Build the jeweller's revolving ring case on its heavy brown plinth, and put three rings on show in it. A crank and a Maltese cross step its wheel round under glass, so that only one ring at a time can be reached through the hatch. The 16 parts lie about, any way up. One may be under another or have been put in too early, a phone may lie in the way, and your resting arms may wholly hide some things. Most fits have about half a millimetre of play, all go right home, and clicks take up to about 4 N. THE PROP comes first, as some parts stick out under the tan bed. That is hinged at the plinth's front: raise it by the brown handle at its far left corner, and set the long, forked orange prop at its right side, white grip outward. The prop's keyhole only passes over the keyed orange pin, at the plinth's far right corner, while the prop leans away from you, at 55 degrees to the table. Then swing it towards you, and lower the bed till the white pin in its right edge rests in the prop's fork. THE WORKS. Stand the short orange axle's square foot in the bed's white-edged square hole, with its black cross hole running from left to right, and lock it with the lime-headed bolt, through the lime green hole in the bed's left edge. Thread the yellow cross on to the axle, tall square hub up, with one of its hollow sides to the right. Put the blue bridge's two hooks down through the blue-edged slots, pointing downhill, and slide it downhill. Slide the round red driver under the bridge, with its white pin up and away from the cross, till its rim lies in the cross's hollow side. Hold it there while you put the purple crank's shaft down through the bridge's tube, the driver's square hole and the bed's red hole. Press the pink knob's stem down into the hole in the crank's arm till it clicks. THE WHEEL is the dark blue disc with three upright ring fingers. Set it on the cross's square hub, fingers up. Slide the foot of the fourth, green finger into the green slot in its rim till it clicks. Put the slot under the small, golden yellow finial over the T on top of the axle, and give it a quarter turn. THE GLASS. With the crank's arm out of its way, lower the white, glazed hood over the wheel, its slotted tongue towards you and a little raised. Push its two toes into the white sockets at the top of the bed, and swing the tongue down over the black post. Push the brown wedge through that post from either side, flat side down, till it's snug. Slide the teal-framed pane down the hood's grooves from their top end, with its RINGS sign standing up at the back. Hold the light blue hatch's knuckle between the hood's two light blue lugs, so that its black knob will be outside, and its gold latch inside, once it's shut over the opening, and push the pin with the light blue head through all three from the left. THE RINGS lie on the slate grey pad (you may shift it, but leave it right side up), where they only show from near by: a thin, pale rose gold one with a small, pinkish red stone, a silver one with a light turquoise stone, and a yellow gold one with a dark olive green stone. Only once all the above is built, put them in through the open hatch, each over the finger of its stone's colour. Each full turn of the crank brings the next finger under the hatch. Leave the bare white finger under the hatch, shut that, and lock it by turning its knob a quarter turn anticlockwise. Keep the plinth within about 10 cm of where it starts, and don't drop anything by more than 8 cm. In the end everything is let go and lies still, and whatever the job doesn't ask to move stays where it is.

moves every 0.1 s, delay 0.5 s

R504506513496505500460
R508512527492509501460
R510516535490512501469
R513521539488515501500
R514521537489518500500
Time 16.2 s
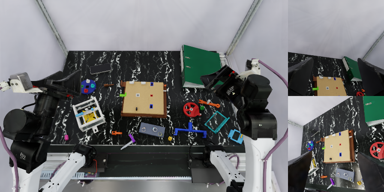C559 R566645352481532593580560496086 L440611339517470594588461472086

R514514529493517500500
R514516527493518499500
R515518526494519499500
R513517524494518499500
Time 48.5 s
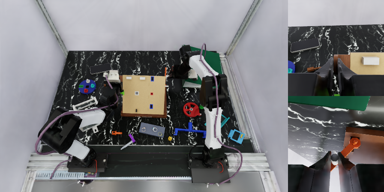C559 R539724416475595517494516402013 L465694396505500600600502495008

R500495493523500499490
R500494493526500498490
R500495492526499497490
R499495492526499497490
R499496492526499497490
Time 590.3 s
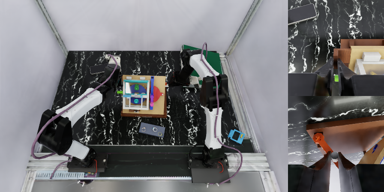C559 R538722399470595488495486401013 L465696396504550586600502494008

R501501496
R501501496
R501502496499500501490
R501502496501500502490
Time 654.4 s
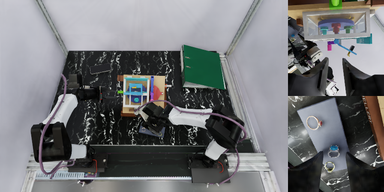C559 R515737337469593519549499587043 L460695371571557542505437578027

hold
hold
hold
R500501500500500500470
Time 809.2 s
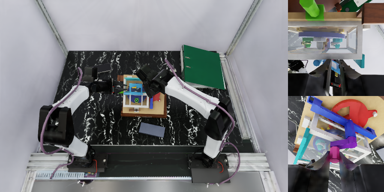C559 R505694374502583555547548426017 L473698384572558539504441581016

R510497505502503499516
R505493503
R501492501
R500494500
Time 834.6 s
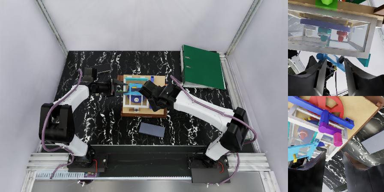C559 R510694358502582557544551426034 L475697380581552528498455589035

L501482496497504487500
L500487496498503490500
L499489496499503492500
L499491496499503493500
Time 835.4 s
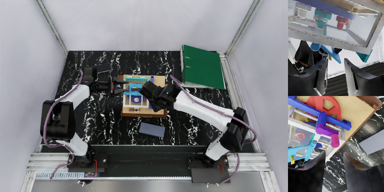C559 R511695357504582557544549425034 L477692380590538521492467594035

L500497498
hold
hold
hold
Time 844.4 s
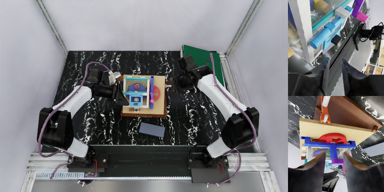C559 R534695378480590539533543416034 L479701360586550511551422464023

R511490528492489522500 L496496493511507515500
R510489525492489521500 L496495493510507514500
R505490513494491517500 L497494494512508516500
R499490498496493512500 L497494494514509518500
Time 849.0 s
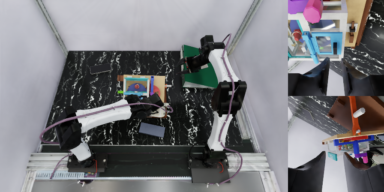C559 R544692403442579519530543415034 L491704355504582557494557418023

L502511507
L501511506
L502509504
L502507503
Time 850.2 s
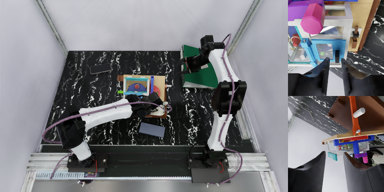C559 R544692403442579519530543415034 L491708359504581558495559419021

L501503501
L501503502
L501503502
L501502502
L500502502
L500502502
L500502502
L500502502
L500502502
L500502502
L500502502
L500502502
L500502502
L500501501500493495500
L500500500500487491500
L500500500500481486500
L500500500499477483500
L500500500499475482500
L500500500499474482500
L500500500498474482500
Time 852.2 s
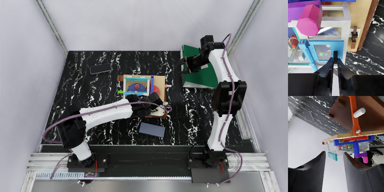C559 R544692403442579519530543415034 L491708359504582558495558419008

L500500500498474482500
L500500500498474482500
L500500500499474482500
L500500500499474482500
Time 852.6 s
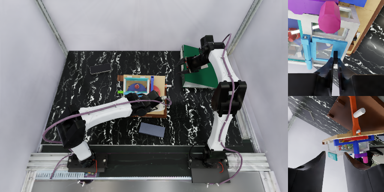C559 R544692403442579519530543415034 L491708359505581558517557420008

L499500500499474482500
L499500500498474482500
L499500500498474481500
L499500499498473481500
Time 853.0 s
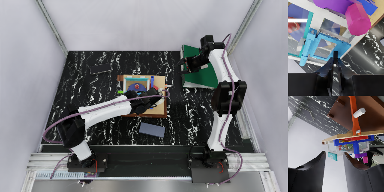C559 R544692403442579519530543415034 L491708360505581559543551426008

L499499499499473481500
L499499499499473481500
L499499499499474481500
L499499499499474481500
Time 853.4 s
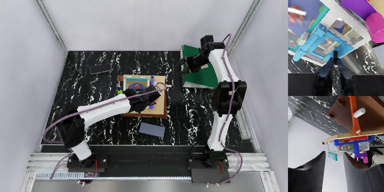C559 R544692403442579519530543415034 L491707360504581559565543437008

L499499499499474481500
L499499498499474482500
L499499498500474481500
L499499498500474482500
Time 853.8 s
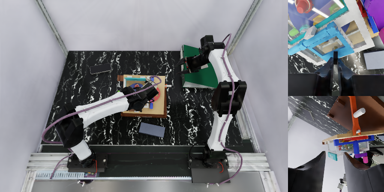C559 R544692403442579519530543415034 L491707361503581559583531453008

L499499498500473481500
L499499498500480486500
L500499498500486490500
L500499498501492494500
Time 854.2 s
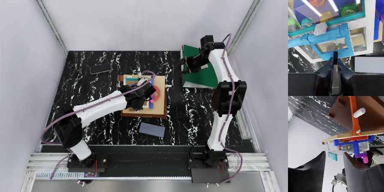C559 R544692403442579519530543415034 L491707362503581558595516472008

L500499498501495496500
L500499498501496497500
L500499498501497498500
L500499498501497498500
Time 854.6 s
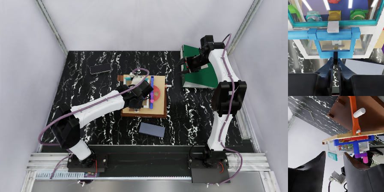C559 R544692403442579519530543415034 L490706362502581558600503492008

L500499499
L500499499
L500499499
L499499498
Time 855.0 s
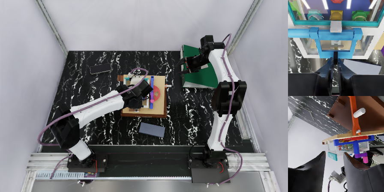C559 R544692403442579519530543415034 L490706362502581558600500496008

L499499498
hold
L499499499500501501522
L499499499500501501522
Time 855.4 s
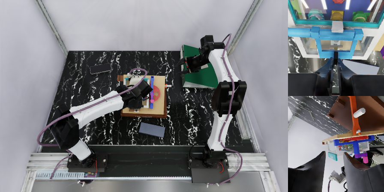C559 R544692403442579519530543415034 L490706362502581559600498498008

L499498499500501501518
L500496500
L500496501
L500496501
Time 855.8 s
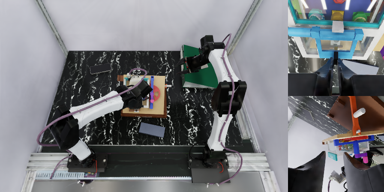C559 R544692403442579519530543415034 L490706362502581559600498499010

L500496501
L501496500
L502495500501500500500
L502494499
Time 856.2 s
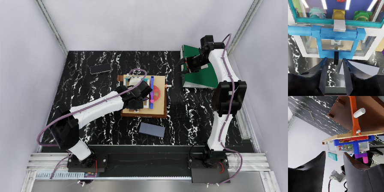C559 R544692403442579519530543415034 L490707362502581559600498500029

L503493499
L502492500
L502491500
L501488499
L501486496
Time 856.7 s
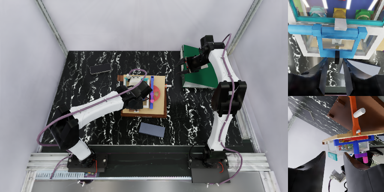C559 R544692403442579519530543415034 L490707362501581558600499500029

L494478492
L487471488502498498500
L473471490502498498500
L462475492502498498500
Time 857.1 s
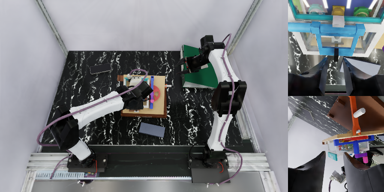C559 R544692403442579519530543415034 L490706361501582558600499499029

L460484495
L452497497
L454507497497500503500
L458510497496501503500
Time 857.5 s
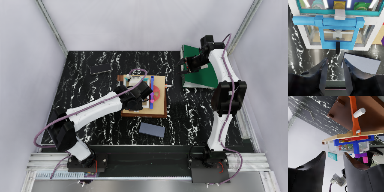C559 R544692403442579519530543415034 L489702358502582558600499497029

L472508497497502502500
L478507498497503501500
L482508498497503501500
L481509498497503501500
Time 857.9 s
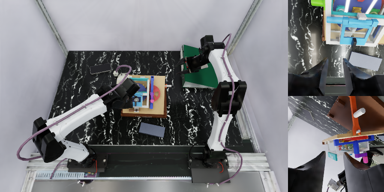C559 R544692403442579519530543415034 L475694357502579561600496501029

L484507499498502500500
L488506499498503499500
L491506500
L492507500
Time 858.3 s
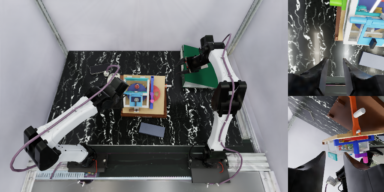C559 R544692403442579519530543415034 L467694357501579561600498501029

L493507501
L493507501
L494506501
L498505501
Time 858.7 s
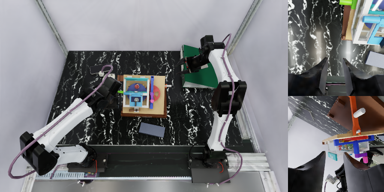C559 R544692403442579519530543415034 L461695357500580560600499501029

L501505501
L502505502
L502506502
L502506502
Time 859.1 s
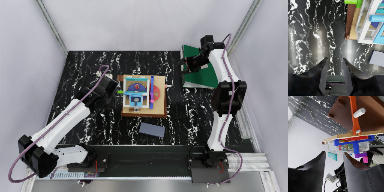C559 R544692403442579519530543415034 L458695356500581559600499500029

L502505502
L503502502
L502500503
L501499502
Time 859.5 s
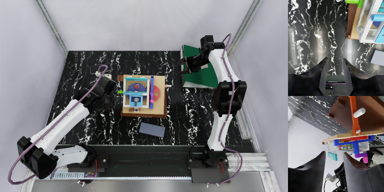C559 R544692403442579519530543415034 L457695356501581559600499499029

hold
hold
hold
hold
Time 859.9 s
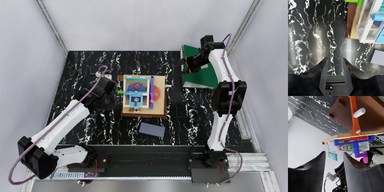C559 R544692403442579519530543415034 L458696356502581558600498499029

hold
hold
hold
hold
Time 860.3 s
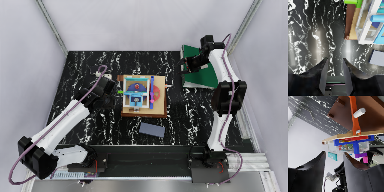C559 R544692403442579519530543415034 L458696357503581559600497499029

hold
hold
hold
hold
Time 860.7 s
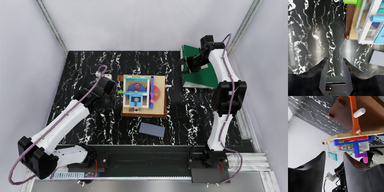C559 R544692403442579519530543415034 L458696357503581559600497499029

hold
hold
hold
hold
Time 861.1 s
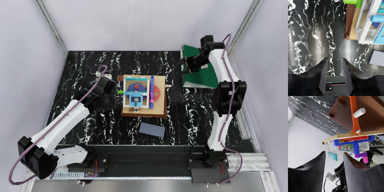C559 R544692403442579519530543415034 L458696357503581559600497499029

done
